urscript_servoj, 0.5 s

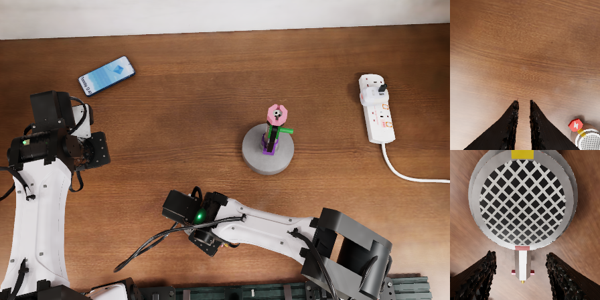R joints 64 108 69 -49 0 13, 151 56 33, 2 3 -100, 78 -63 -1, 50. L joints 10 83 70 -58 1 0, 314 307 177, 33 5 -94, 18 -98 1, 15. Camera 33 24 906, 35 0 -94, -4 -100 -1
servoj([1.1085, 1.8937, 1.2043, -0.8584, 0.0012, 0.2251]) # right
rq_move(119) # right
servoj([0.1757, 1.4407, 1.2244, -1.0102, 0.0130, -0.0018]) # left
rq_move(215) # left

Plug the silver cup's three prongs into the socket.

servoj([1.1043, 1.9375, 1.2109, -0.8633, -0.0040, 0.2213]) # right
rq_move(218) # left
